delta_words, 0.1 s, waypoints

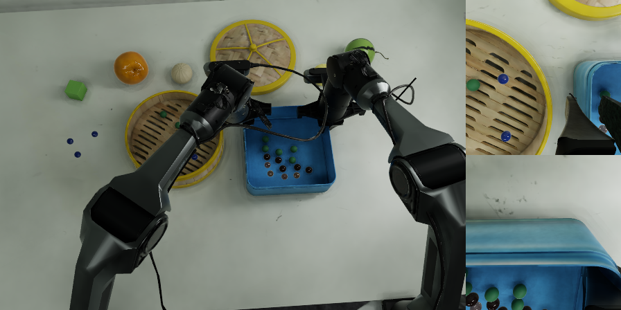R 205 830 381, 1 100 -8, 100 -1 5, 3. L 0 757 369, 5 97 22, 100 -5 -1, 27. Camera 855, -1 94 35, 100 1 0

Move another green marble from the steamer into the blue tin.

R right 1 tipaway 0 close 3 L left 98 up 4 away 17 tipnear 3 cw 7 tipleft 3 open 1
